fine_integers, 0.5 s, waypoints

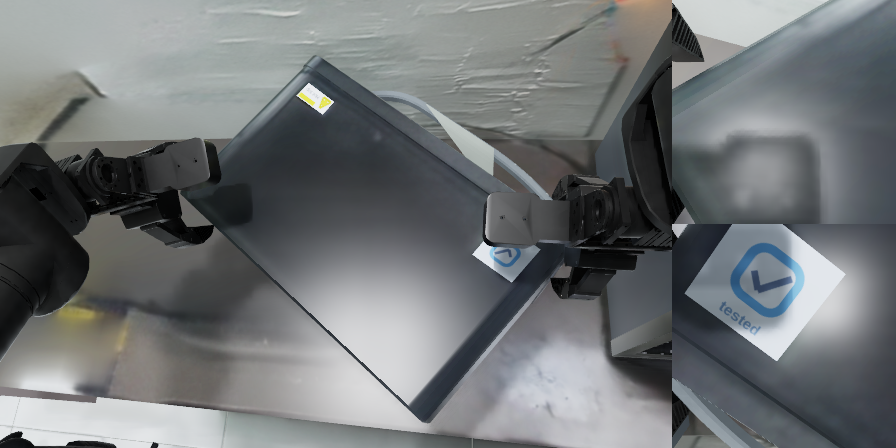R 373 57 211, 19 12 -97, 98 -2 19, 85. L 429 528 217, 33 -14 -93, -93 -23 -29, 85. Camera 153 196 883, 33 19 -92, 8 -98 -18
37273,5699,21142,21789,21706,3480,8543,42912,52840,21675,-23311,18854,-5308,8456

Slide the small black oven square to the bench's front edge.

36382,5522,20664,22903,20451,3893,8194,43046,52633,21001,-22469,20759,-4038,8209
